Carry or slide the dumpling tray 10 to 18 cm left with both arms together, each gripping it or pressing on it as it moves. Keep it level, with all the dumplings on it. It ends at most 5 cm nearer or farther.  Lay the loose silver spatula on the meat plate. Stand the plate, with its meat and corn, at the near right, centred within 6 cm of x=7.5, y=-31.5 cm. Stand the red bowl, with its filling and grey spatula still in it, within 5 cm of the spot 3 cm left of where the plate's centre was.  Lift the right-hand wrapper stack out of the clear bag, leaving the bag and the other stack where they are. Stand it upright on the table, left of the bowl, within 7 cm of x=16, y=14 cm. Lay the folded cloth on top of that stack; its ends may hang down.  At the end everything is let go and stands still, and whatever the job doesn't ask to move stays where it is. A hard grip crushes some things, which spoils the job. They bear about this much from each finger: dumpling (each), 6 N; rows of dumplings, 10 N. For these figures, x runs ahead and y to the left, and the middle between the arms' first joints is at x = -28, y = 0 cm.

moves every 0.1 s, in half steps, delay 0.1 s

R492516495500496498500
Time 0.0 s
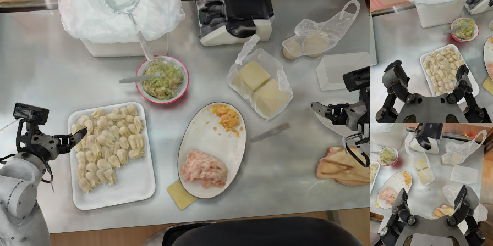C573 R585681327474562574594500534121e627677213 L417701315516556582598501481120e427696194

R485534491498494496500
R475552484493474485492
R469560480490456475492
R475564482488452469482
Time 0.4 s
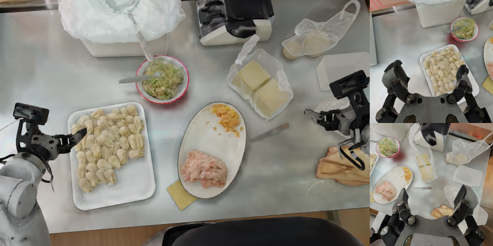C573 R581688324468565569588494547116e628676212 L417701315516556582598501481120e427696194

R475566482489450467487
R475564482489448467480
R475564482487448467486
R475562484489448467479
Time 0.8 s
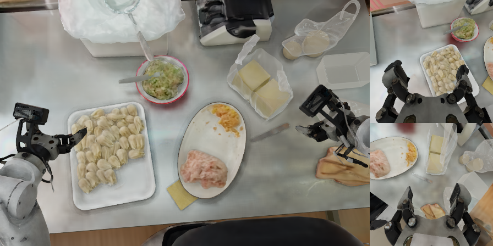C573 R575702319462578550562481577094e632669218 L417701315516556582598501481120e427696194

R475560486491448467486
R475560488489448467479
R473560490489446467486
R470560494490446469479e475500566
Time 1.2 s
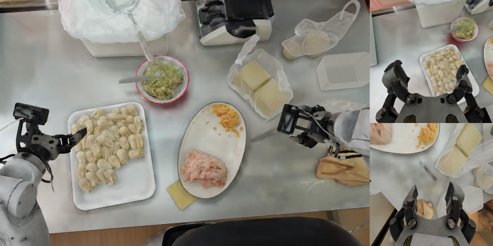C573 R571715314468590528522478595069e630668229 L417701315516556582598501481120e427696194

R470562494490448469486e477488566
R476562494489448467482
R474562496489446467489
R488566503489442461492e474354624
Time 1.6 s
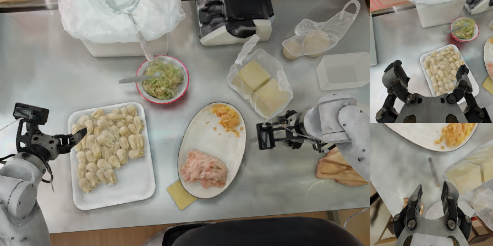C573 R564728312479597512483484597047e625664243 L417701315516556582598501481120e427696194

R496576506489436455500e437342640
R505584516489442457500e415368632
R518586527493448457500e400396619
R533568539499466466500e415428586
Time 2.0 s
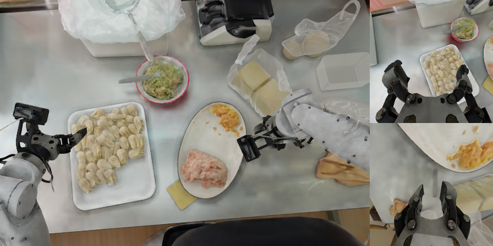C573 R558739311490600501454494589042e619649259 L417701315516556582598501481120e427696194

R531542541502486480500e440460549
R516516525503498492500
R505504508
hold
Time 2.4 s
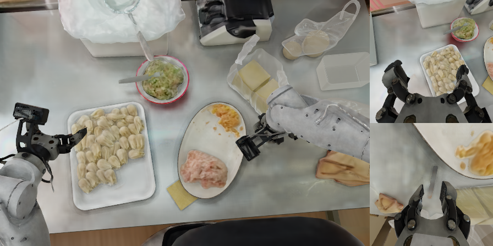C573 R562747316502600501445500583042e608641269 L417701315516556582598501481120e427696194

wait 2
R502506502500496500500
R500510502500492500500
R500514498498492500500
R500512496e481478513
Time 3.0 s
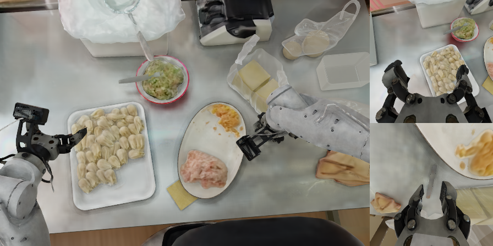C573 R562748317502600502442500581042e607641270 L417701315516556582598501481120e427696194

R500512496e479470516
R506508502
R504508502
R500510500
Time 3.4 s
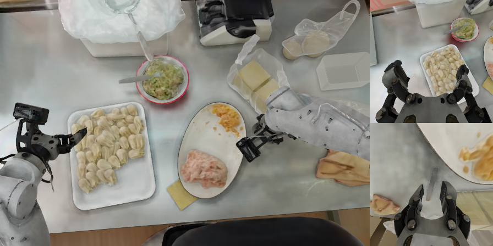C573 R562750317502600501441500581042e604637272 L417701315516556582598501481120e427696194

R498512498e479480512
R500512496e475476514
R506508500
R504508502
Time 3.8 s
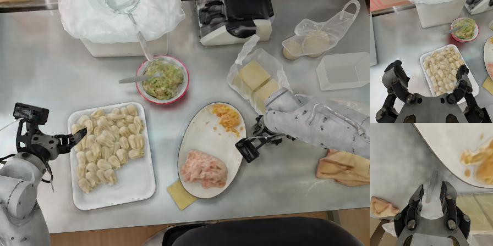C573 R562752317502600501441500581042e601635274 L417701315516556582598501481120e427696194

R500510500
R500512498e481490509
R500500500
hold
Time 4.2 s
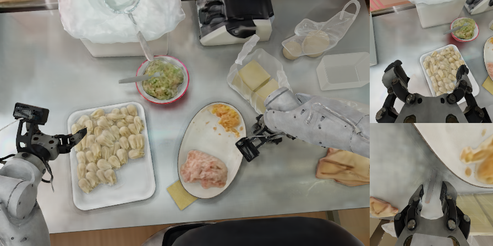C573 R562753317502600501441500581042e600634274 L417701315516556582598501481120e427696194

R500500498
hold
R498500498500500500460
R498500498500500500460e508508497
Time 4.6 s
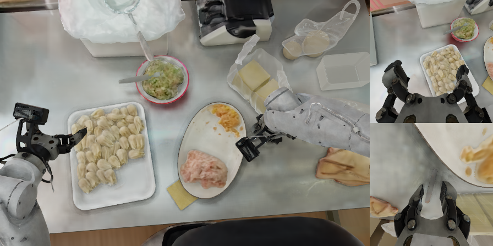C573 R562753318502600501441500581036e599633275 L417701315516556582598501481120e427696194

R498500496500500502471e508508497
R498502494498500502487
R500502496498500500488
R500502498498500500488
